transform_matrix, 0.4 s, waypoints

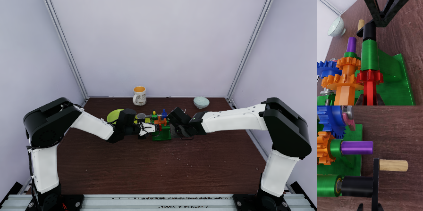R 315 -99 94, 64 10 -77, 10 -99 -5, 15. L 331 21 93, 41 -81 -42, -77 -6 -64, 14. Camera -171 6 665, 77 -1 -63, 0 -100 1
right matrix: 0.765 0.096 0.636 0.315 0.044 -0.994 0.097 -0.099 0.642 -0.046 -0.765 0.094; gripper: 0.015
left matrix: -0.493 -0.766 0.411 0.331 -0.582 -0.061 -0.811 0.021 0.647 -0.639 -0.416 0.093; gripper: 0.014

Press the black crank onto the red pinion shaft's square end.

right matrix: 0.796 0.210 0.567 0.278 0.129 -0.975 0.180 -0.102 0.591 -0.071 -0.804 0.126; gripper: 0.014
left matrix: -0.492 -0.767 0.412 0.331 -0.583 -0.061 -0.810 0.021 0.647 -0.639 -0.417 0.093; gripper: 0.000
